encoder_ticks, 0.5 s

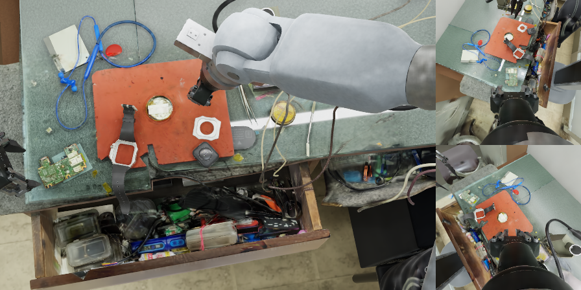R joints 29 64 -95 86 97 -41 -1, 538 -54 75, 18 25 -95, 82 -58 0, 26. L joints -50 -38 126 -99 -66 20 28, 443 260 68, 10 -29 -95, -95 -33 0, 69. Camera 134 -34 1132, 27 -4 -96, -15 -99 0
2383,2775,973,3026,3155,1577,2039,26,1485,1619,3485,926,1297,2274,2365,69

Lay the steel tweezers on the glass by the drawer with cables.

2392,2698,979,3141,3615,1728,2503,25,1485,1619,3485,926,1297,2274,2366,71
